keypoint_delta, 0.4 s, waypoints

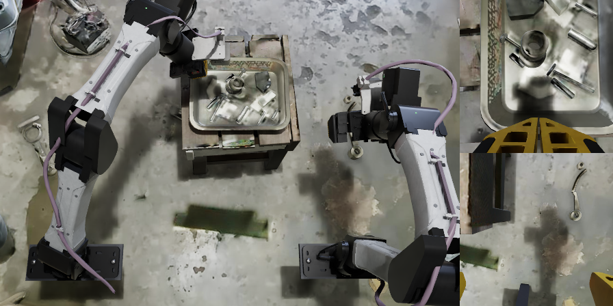R 328 848 294, -4 95 31, 99 0 12, 92. L -21 854 429, 47 88 1, 1 0 -100, 0. Camera 976, 5 96 26, 100 -5 0

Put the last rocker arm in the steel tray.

R500500499496500501504500503 L507528507501500494503500494
